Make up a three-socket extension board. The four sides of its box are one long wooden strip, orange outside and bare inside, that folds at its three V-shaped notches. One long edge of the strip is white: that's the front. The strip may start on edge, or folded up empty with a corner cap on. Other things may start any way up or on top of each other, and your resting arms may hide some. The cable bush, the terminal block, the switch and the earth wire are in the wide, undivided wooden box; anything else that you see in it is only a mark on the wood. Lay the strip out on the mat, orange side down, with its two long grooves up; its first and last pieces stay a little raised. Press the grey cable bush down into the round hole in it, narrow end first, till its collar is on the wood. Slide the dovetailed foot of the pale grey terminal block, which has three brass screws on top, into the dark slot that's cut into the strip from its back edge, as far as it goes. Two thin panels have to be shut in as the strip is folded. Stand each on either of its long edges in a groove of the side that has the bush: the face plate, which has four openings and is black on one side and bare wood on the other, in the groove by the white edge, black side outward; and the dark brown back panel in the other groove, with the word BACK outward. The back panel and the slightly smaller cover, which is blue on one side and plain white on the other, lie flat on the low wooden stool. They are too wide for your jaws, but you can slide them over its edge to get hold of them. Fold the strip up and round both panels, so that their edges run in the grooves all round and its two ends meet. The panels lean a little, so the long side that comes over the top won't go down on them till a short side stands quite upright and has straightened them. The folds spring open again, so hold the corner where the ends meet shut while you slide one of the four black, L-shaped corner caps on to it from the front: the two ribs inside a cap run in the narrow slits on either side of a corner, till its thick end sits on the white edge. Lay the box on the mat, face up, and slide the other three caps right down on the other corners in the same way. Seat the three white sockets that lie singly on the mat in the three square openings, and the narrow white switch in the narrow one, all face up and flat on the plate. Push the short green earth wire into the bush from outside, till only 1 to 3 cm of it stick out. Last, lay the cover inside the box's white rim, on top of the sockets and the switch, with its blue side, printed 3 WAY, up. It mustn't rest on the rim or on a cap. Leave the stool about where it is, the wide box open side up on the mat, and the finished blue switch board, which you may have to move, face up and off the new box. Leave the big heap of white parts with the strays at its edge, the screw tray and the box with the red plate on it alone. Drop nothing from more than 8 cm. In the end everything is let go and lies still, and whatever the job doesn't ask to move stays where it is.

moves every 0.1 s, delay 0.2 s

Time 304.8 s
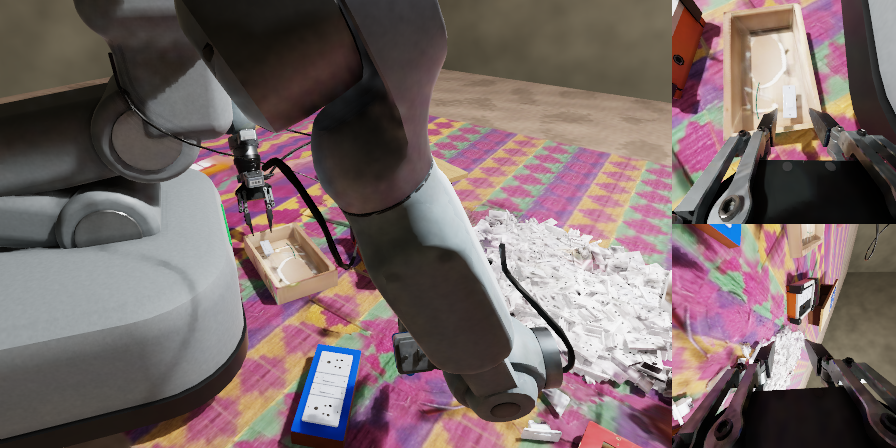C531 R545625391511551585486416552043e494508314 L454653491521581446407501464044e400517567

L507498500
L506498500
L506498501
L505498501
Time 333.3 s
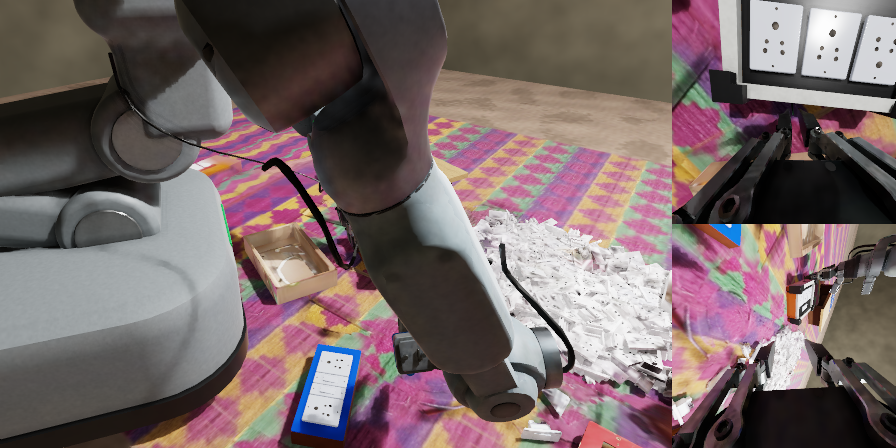C531 R545625391511551585486416552044e494508314 L513661483516598506535499406014e444551540

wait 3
L499494499
L498487499
L498471501503503498500
L498459505507506497500
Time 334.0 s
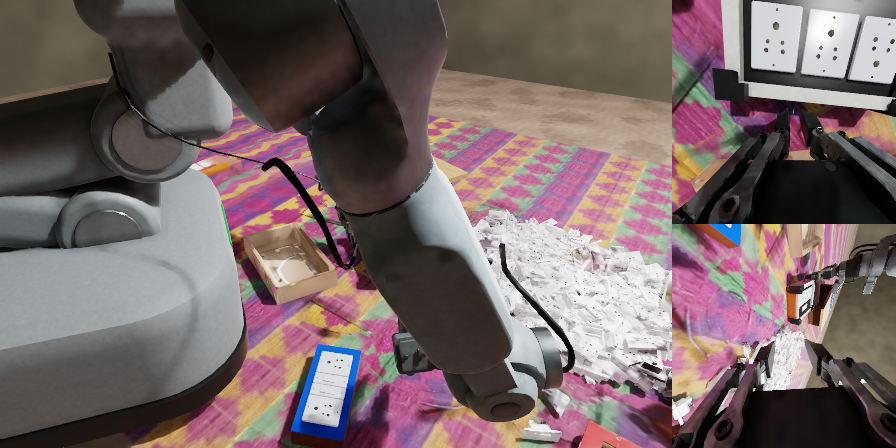C531 R545625391511551585486416552044e494508314 L512659483516599506536500407015e444550541

L500459507510510497500
L501465510513512496500
L501475518514512496505
L499483522514513497505
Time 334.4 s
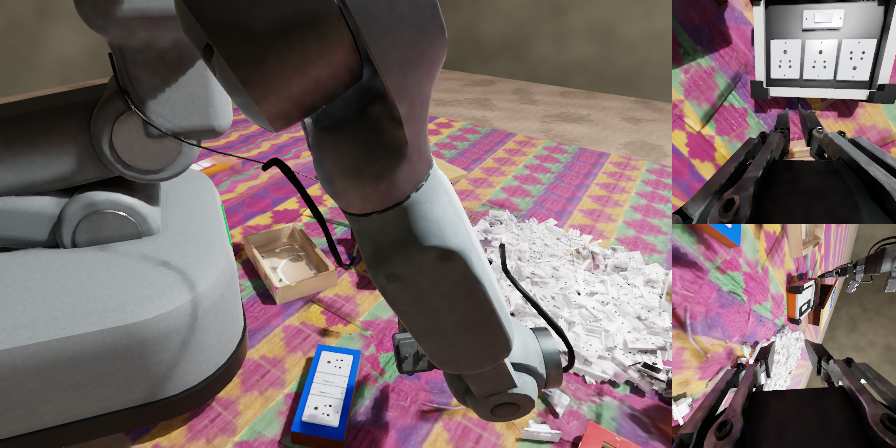C531 R545625391511551585486416552044e494508314 L512643489522596519525513404015e445546545

L500489529515513497508
L500492530514512497505
L499495533514512497507
L500497535515512497505
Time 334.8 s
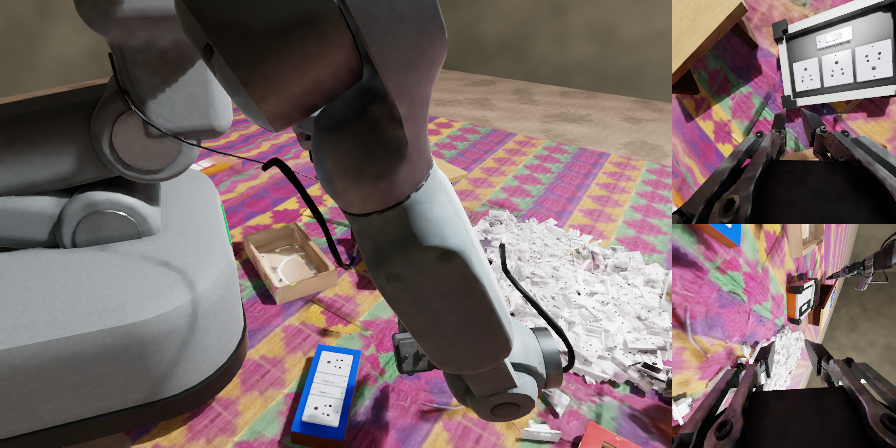C531 R545625391511551585486416552044e494508314 L513638498530590532511530405022e446543548

L498500521509507498500
L498501521509507498506
L501500531512510497505
L498502522509507499500e502490507
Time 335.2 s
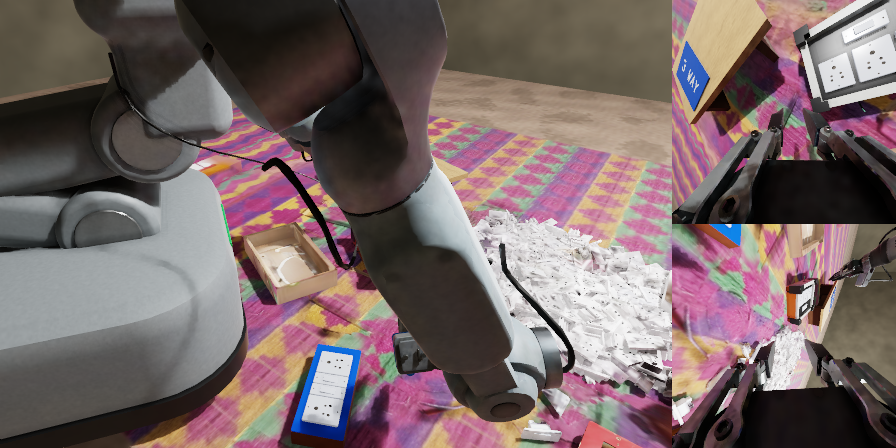C531 R545625391511551585486416552044e494508314 L513636510539582542500546411028e444540552

L498501523509507499506e502491506
L502499530512510497506
L498502525509506499500
L498503523509507499506
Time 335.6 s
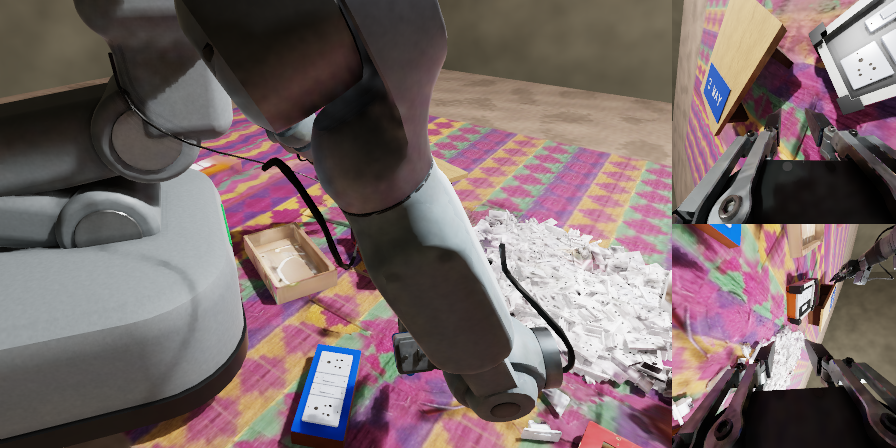C531 R545625391511551585486416552044e494508314 L514635523550572549490561421036e444536555

L502499529513511497505
L496502525510506499500
L498502524509506499507
L502499530512510497506
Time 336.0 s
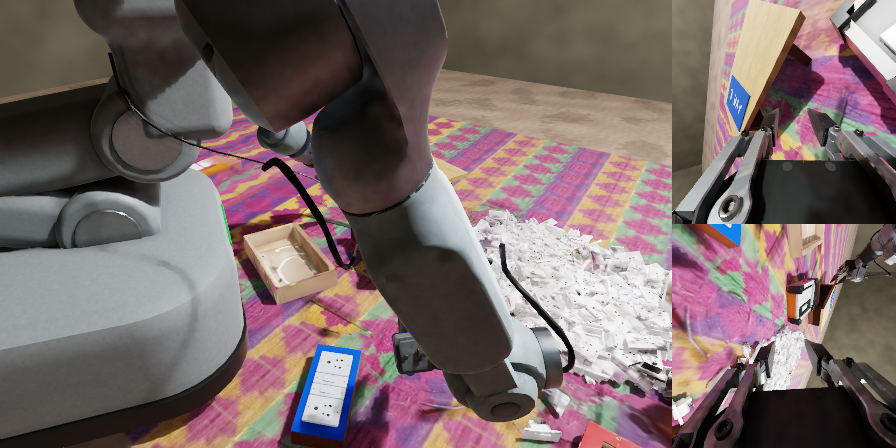C531 R545625391511551585486416552044e494508314 L513636532556563553485571431041e442533558

L497503526509507499500
L498503525509507499506
L503499529513510497505
L498501540516510498507e488498504
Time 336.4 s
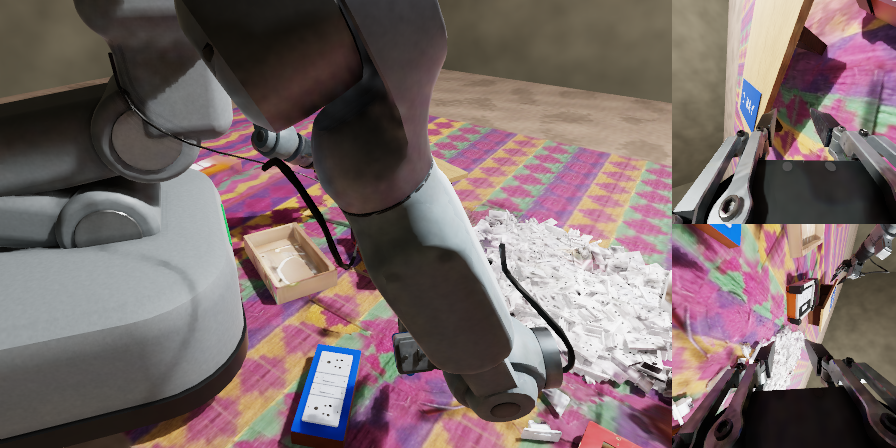C531 R545625391511551585486416552044e494508314 L515635541565554553480580444048e439531560

L498502539515511497505e486499504
L496503527509506499500
L496504526510507499505
L501502527512510497500
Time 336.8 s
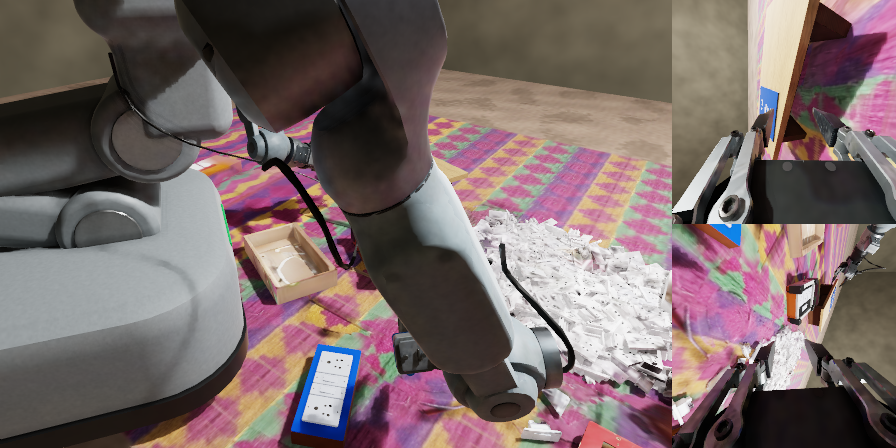C531 R545625391511551585486416552044e494508314 L515635556574541553477590463055e437530561

L497504525510506499500
L499506520509505499507e492507497
L502508516509507498506e491511495
L499510520508506499500
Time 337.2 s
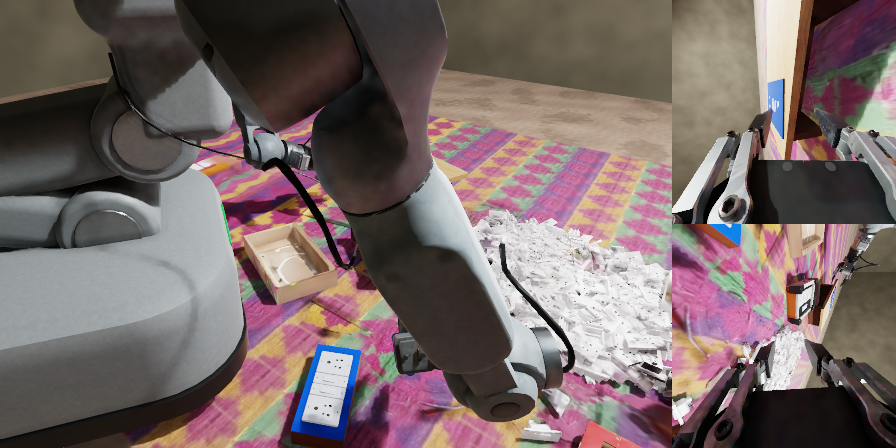C531 R545625391511551585486416552044e494508314 L515635563581532550477595477059e436530561

L500507513505504499500
L504504509503502500500
L505503505
L506501505e494502499
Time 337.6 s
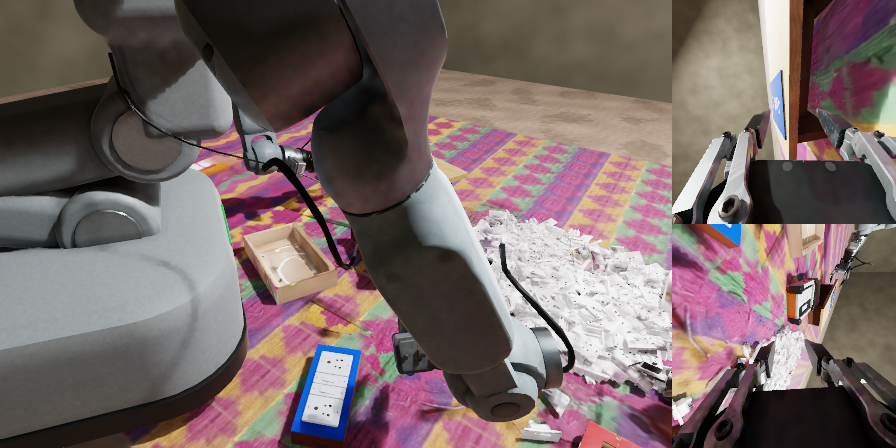C531 R545625391511551585486416552044e494508314 L516638569584526547478597487064e434534559

L506501505e493503499
L504501508
L505501507
L506500505
